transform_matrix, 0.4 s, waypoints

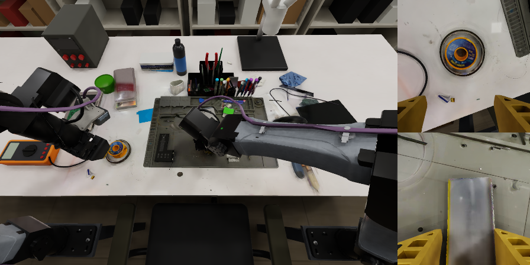R 315 -24 19, 50 9 -86, 22 -97 3, 47. L 239 303 117, 15 -6 -99, -42 -91 -1, 63. Camera 61 -3 542, 46 2 -89, 1 -100 -1
right matrix: 0.838 0.224 0.498 0.315 0.209 -0.974 0.087 -0.024 0.504 0.032 -0.863 0.019; gripper: 0.047
left matrix: 0.897 -0.416 0.148 0.239 -0.412 -0.909 -0.061 0.303 0.160 -0.006 -0.987 0.117; gripper: 0.063

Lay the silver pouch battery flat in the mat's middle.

right matrix: 0.822 0.231 0.521 0.315 0.203 -0.973 0.112 -0.017 0.533 0.014 -0.846 0.004; gripper: 0.036
left matrix: 0.897 -0.417 0.148 0.239 -0.412 -0.909 -0.062 0.303 0.160 -0.006 -0.987 0.117
